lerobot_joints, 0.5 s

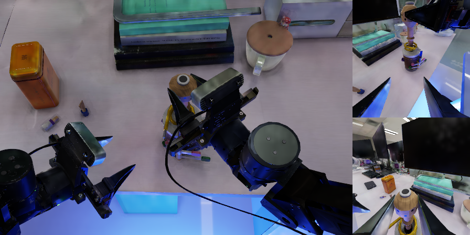R joints 49 84 34 52 11 0, 314 -6 213, 80 59 1, 59 -80 0, 44. L joints -26 52 15 17 20 11, 236 109 126, 60 -73 -34, -77 -63 0, 60. Camera 6 3 682, 48 1 -88, 0 -100 -1
{"right_j1.pos": 49.0, "right_j2.pos": 83.7, "right_j3.pos": 33.8, "right_j4.pos": 52.1, "right_j5.pos": 11.0, "right_j6.pos": 0.1, "right_grip.pos": 50, "left_j1.pos": -25.7, "left_j2.pos": 52.3, "left_j3.pos": 14.9, "left_j4.pos": 17.1, "left_j5.pos": 19.7, "left_j6.pos": 10.6, "left_grip.pos": 69}

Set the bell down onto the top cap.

{"right_j1.pos": 49.0, "right_j2.pos": 84.2, "right_j3.pos": 33.5, "right_j4.pos": 52.4, "right_j5.pos": 11.1, "right_j6.pos": 0.1, "right_grip.pos": 42, "left_j1.pos": -25.7, "left_j2.pos": 52.3, "left_j3.pos": 14.9, "left_j4.pos": 17.1, "left_j5.pos": 19.7, "left_j6.pos": 10.6, "left_grip.pos": 70}
